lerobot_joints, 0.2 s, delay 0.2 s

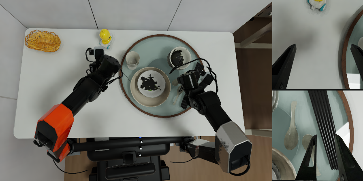R joints 22 96 -70 47 -29 57, 292 -305 112, 41 -37 -83, -66 -75 1, 24. L joints -39 116 -97 34 26 -31, 402 115 143, 70 5 -71, 6 -100 -1, 81. Camera 150 7 853, 17 -5 -98, -1 -100 5
{"right_j1.pos": 21.9, "right_j2.pos": 96.3, "right_j3.pos": -70.3, "right_j4.pos": 47.4, "right_j5.pos": -29.2, "right_j6.pos": 57.1, "right_grip.pos": 26, "left_j1.pos": -38.7, "left_j2.pos": 116.1, "left_j3.pos": -96.5, "left_j4.pos": 33.7, "left_j5.pos": 26.4, "left_j6.pos": -31.0, "left_grip.pos": 90}

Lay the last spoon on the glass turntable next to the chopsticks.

{"right_j1.pos": 15.2, "right_j2.pos": 85.5, "right_j3.pos": -64.9, "right_j4.pos": 47.8, "right_j5.pos": -26.8, "right_j6.pos": 47.9, "right_grip.pos": 71, "left_j1.pos": -38.7, "left_j2.pos": 116.1, "left_j3.pos": -96.5, "left_j4.pos": 33.7, "left_j5.pos": 26.4, "left_j6.pos": -31.0, "left_grip.pos": 92}
